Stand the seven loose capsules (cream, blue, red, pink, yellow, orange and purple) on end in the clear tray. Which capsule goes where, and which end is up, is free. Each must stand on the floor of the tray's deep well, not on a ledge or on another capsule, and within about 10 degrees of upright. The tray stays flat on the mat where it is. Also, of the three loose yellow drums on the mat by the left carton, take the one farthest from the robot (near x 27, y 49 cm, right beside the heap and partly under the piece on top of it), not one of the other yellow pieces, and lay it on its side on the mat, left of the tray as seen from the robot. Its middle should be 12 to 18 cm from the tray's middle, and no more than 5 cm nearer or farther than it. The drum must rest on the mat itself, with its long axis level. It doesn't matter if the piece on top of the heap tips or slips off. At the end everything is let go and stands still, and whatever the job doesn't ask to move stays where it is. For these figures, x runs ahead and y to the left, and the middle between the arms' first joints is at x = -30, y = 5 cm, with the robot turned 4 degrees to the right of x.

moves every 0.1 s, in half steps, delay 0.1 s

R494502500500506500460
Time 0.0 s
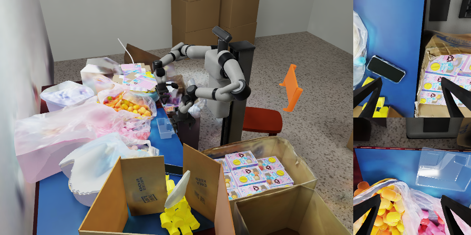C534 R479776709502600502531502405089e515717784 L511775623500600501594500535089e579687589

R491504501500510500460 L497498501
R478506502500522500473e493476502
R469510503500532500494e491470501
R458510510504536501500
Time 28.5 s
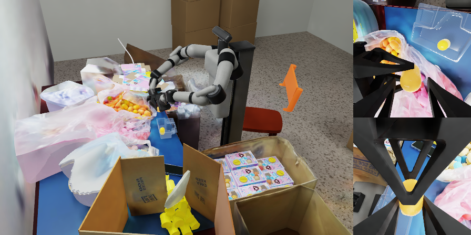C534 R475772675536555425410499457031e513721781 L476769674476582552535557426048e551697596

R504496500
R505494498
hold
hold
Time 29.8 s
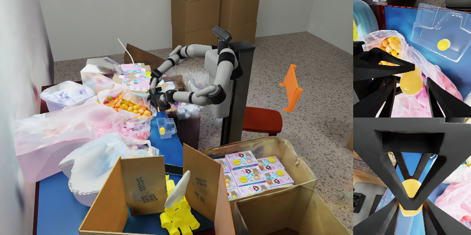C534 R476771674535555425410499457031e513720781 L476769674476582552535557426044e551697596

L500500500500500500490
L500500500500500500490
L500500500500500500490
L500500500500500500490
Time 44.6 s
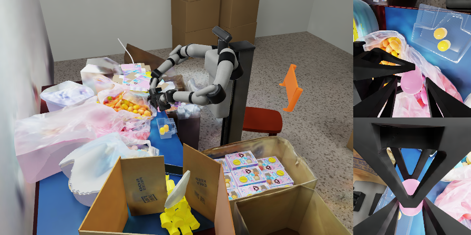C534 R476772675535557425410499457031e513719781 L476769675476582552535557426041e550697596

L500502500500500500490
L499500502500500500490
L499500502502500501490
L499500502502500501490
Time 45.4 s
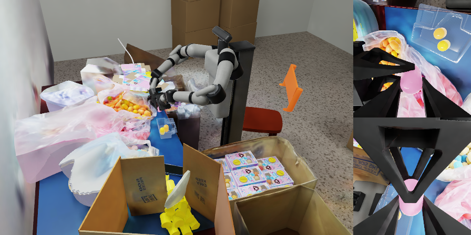C534 R476772675535557425410499457031e513719781 L476769675476582552535557426031e550697596

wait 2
R495492513501500498514
R489484524501500498514
R467486531509504505509
R450488526516506510500 L503500503
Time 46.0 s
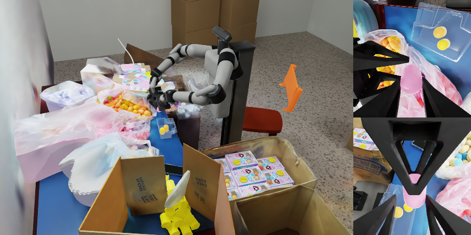C534 R475771678534558426409500458043e513717782 L476769674476582552535557426031e550697596

R436506513524510515500 L502504505
R429522502530514517500 L502508505496502499500
R433526486530514517500 L503518510489504496500
R434526482529514519500 L503526514483508494500
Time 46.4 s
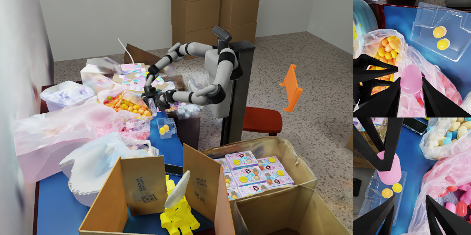C534 R462774681522574436406498466043e509716779 L475769674477583551535556425031e549697597

R430522483529514519500 L502534522479510492500
R429522485528514517500 L504540523473510492500
R432522483528514517500 L505544527471512492500
R432522481530514517500 L504542529472514490500
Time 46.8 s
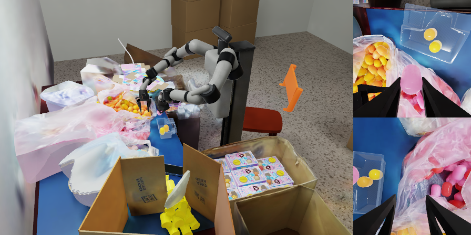C534 R449781680505588454403493475043e503720769 L476777677484591538534541415031e543699601

R433522480530512517500 L500542528471512492500
R431522479529512519500 L504542529471514492500
R437530481524510515500 L505540527476512491500
R446540478517508511500 L502538522477510492500
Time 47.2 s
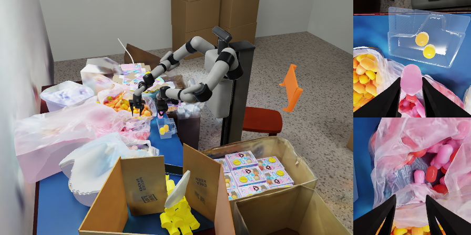C534 R435787678490596474403485483043e496721756 L476785681493598520529522407031e534702609

R457538484512508507500 L506532517481510493500
R466540483511506506500 L509530516487510495500
R466536483509504505500 L508530514489506496500
R471532485507502505500 L510530508489504496500
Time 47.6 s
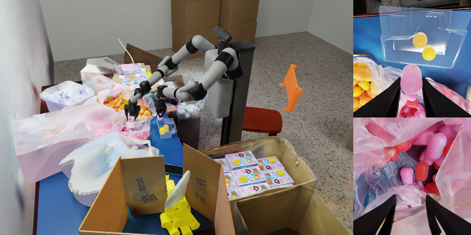C534 R426796677484598485402482487043e494724744 L475790684497600509525509404031e528704616

R478526485 L509522510493504495500
R480520486503500503500 L505518508495504496500
R482512491 L505516504494504498500
R486510491501500503500 L507514505496504499500
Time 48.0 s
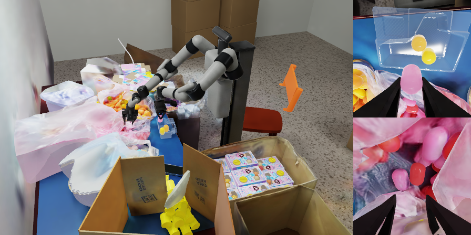C534 R423802676483598490403481487043e493726738 L475794685499600504524504403031e527706619

R486506491 L509514503496504499500
R489508494501502503500 L508516501
R489506494 L508514503497502497500
R489508494 L508512503
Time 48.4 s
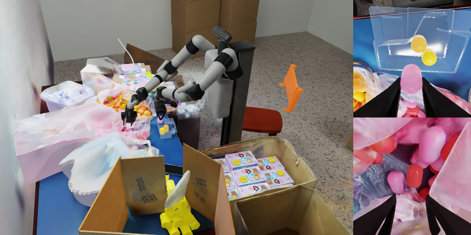C534 R421804675481598491403480488043e493727734 L475796685499600502523503403031e526707621

R489508494501500503500 L509512503497502497500
R491508495 L509512503
R496506494 L509510503
R495502496 L508508501
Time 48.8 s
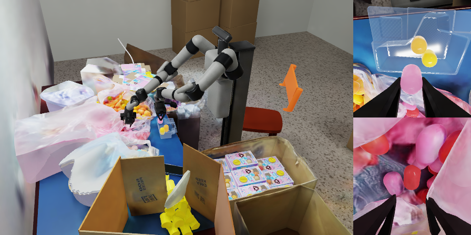C534 R419805675480598492403479488043e493727732 L475797685500600502523502403031e526708621

R496500499 L506506500
R497500497 L506506502
R497500497 L506504502
R497498497 L504502501
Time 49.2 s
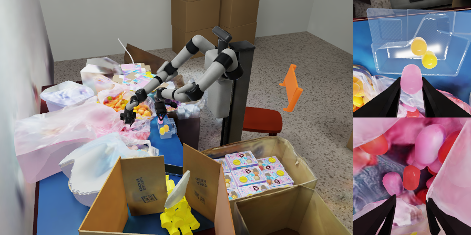C534 R419806674480598492403479488043e493727732 L476798685500600501522501403031e525708622

hold
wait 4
R498506499 L499504502500502500500
R498510499 L499508502
R499516497 L499518504500502500500
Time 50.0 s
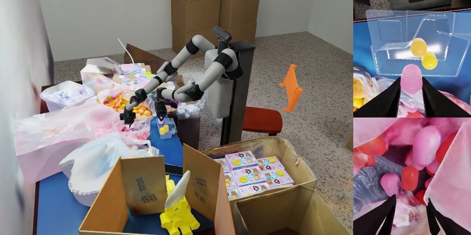C534 R418806674480598491403479488043e493728731 L476798685500600501521501402031e525709622

R501524496 L499526504
R501532496 L500532504
R501534496 L500532504
R500534494 L500532504
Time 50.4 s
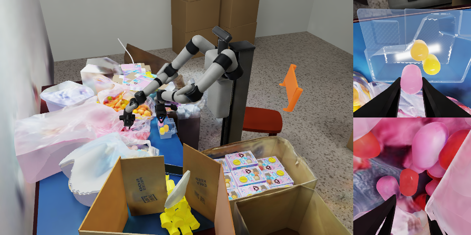C534 R417810674479597492403478488043e493729728 L476804685500600500520500402031e525711624

R501530492 L499528504
R503522492 L500520504
R502516494 L499516502
R501514498 L499514504
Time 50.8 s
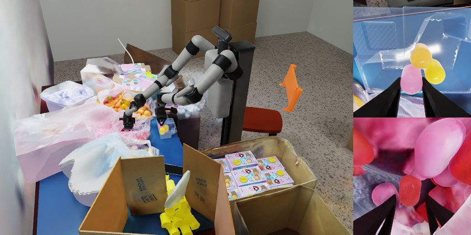C534 R417815673480598491403479488043e494730724 L476809686501600500520500402031e525714626

R503512499 L499514502
R503512497 L501510503
R501510498 L499510502
R501510498 L499510502
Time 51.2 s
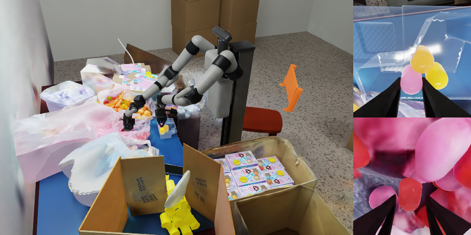C534 R416817673480598491403479488043e494730722 L476811686501600500520500402031e525716627

R503512499 L499510502
R503510499 L499508502
R503508499 L499504502
R503504499
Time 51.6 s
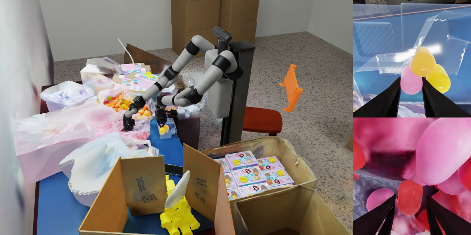C534 R416818673480598491403479488043e494730720 L476813686501600500520500402031e525717627

hold
hold
hold
hold
hold
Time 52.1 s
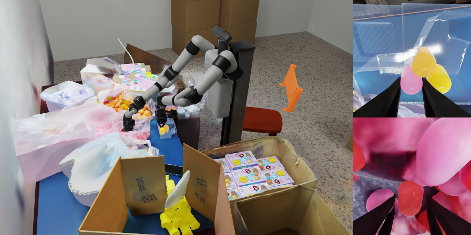C534 R416819673480598491403479488043e494730720 L476813686500600500520500402031e525717627

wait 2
R501500498500500500495 L500500500500500500514
R500500500500500500495 L500500500500500500505
R500500500500500500490
R500500500502500501490
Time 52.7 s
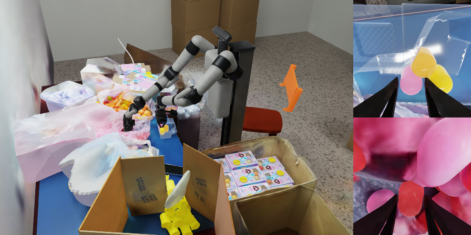C534 R416819673480598491403479488037e494731720 L476813686501600500520500402038e525717627

R500500500500500500490
R500500500500500500490
R500500500500500500495
R500500500500500500495
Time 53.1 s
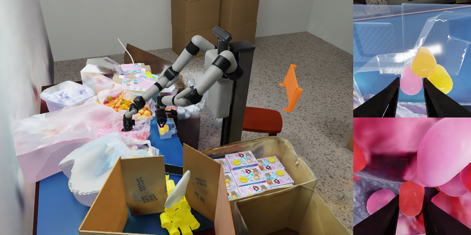C534 R416819673480598491403479488032e494731720 L476813686501600500520500402036e525717627

R502492501500500500495
R502486501500500500505 L498498499
R504460500497500497500 L499496497
R506440507496498494500 L500494496
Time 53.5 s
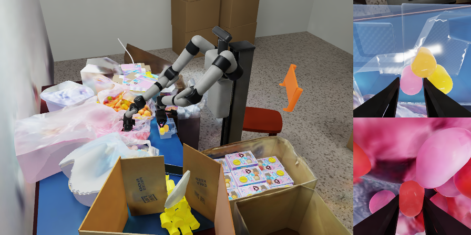C534 R417817671479597491403478488032e494730722 L476813686501600500520500402036e525717627

R502424505491496495500 L498492493
R500418506491496497500 L500490496
R505426504491496497500 L498490493
R519430505484492492500 L497480490
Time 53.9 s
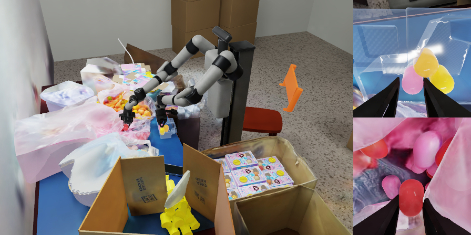C534 R419803673483597485403481486032e493727734 L476812687500600501520501402036e525716627

R536438513479490488500 L497468490
R520468527490496492500 L495476490
R533490531487496489500 L496462488
R563492519476490483500 L499442487
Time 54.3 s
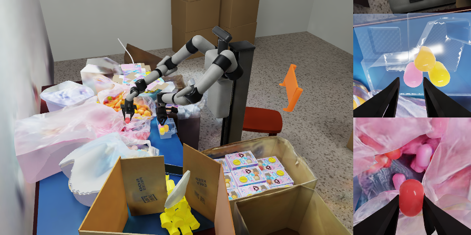C534 R424792673489596473403484483032e493724746 L477808687501600502519501402036e525714625

R551496519483492487500 L491450488
R541498532486494491500 L487452478506494507500
R558488521475490487500 L494446470515490506500
R543490516482492491500e527510548 L493456472511492504500
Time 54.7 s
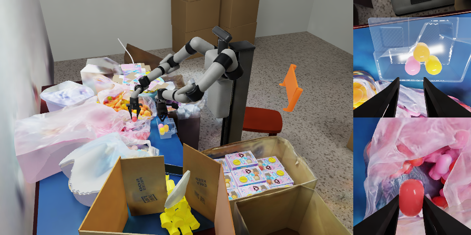C534 R435790675500591458403490478032e498725757 L478798686500600506519505402036e526709621

R543500529484494490500 L487458465514488507500
R563492521478490485500 L497452467526486510500
R551494519483492487500 L495462466519488507500
R546498525485494488500 L490464458516486508500
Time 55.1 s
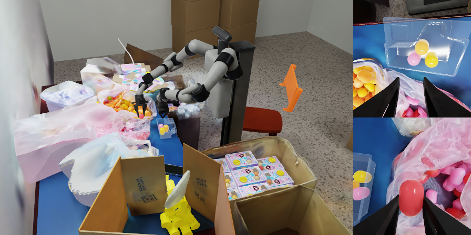C534 R446788678510583445404494473032e504726767 L478790682495598520525520405036e533704611

R560484518475488487500 L495452466524486509500
R543492516482492491500 L494460470519490507500
R545500523484494490500 L491464460516488508500
R561486518477490487500 L497452469524488509500
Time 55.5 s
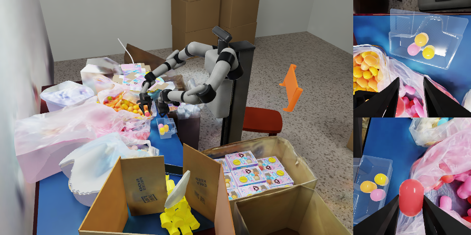C534 R455786680520574435406497467032e509725774 L477783677488594533530535411036e540700604

R545490517484492490500 L497460473519490507500
R539496516486494491500 L494466476515490506500
R542484507482492491500 L495460490519492507500
R541486509484492490500 L492458493519492507500
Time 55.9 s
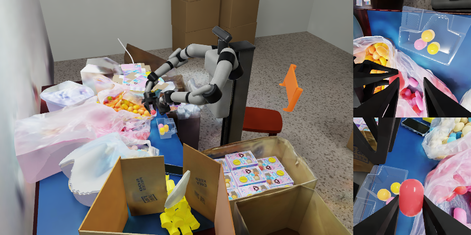C534 R465783682529562427408498462032e513724779 L477775675482587545533549419036e546698599

R528488500490496492500 L495474492511492504500
R519482490493496495500 L497482497506496502500
R516480487494496498500 L497484501506496502500
R512484490494496498500 L494486498504496501500
